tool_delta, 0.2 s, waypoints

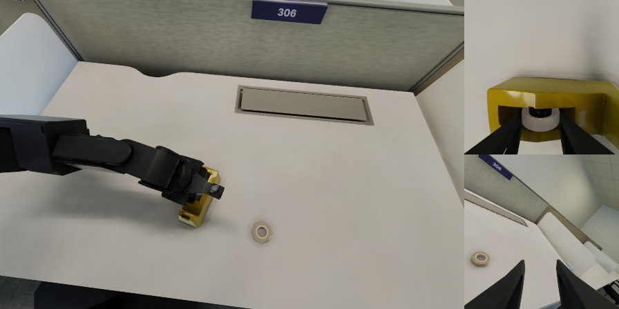R 44 353 -140, 59 -9 80, 61 -61 -51, 35. L -77 486 147, 32 95 8, -34 19 -92, 39. Camera 549, 2 89 45, 100 -2 0

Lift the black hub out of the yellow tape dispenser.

R500500500500500500499 L504498491500502502495
